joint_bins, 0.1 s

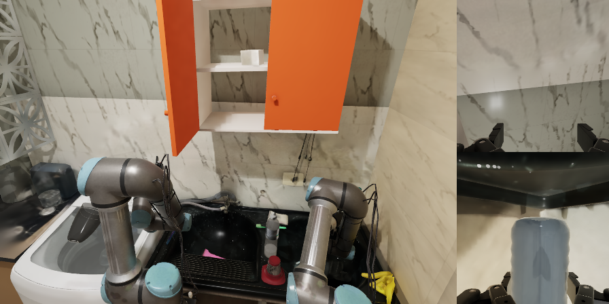R joints 74 -28 103 -255 -125 0, 664 -518 123, 64 -77 0, 77 64 0, 66. L joints 95 -84 143 -268 -81 2, 406 527 507, 84 24 48, -25 97 -5, 88. Camera -545 1 996, 90 14 -41, 15 -99 0

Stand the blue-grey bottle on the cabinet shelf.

129 124 133 128 130 130 75 128 128 128 128 128 128 255
